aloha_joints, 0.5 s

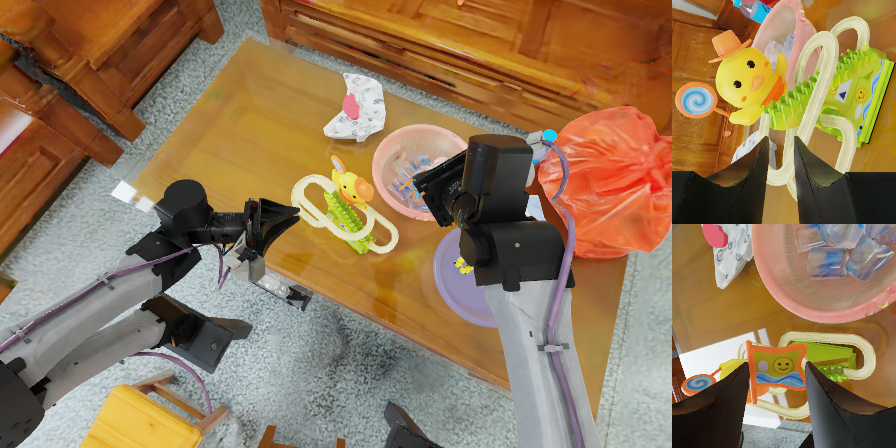R joints 30 110 114 -47 5 58, 439 -38 484, 66 29 -69, -27 -77 -58, 41. L joints -5 61 25 18 54 71, 302 165 412, 49 -85 -18, -54 -14 -83, 18. Camera 151 -3 986, 29 14 -95, 44 -90 0
[-0.089, 1.063, 0.440, 0.320, 0.937, 1.242, 0.21, 0.528, 1.920, 1.983, -0.825, 0.082, 1.009, 0.47]

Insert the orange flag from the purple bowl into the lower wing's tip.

[-0.221, 1.157, 0.789, 0.089, 0.729, 0.365, 0.20, 0.530, 1.887, 2.034, -0.821, 0.072, 0.996, 0.40]
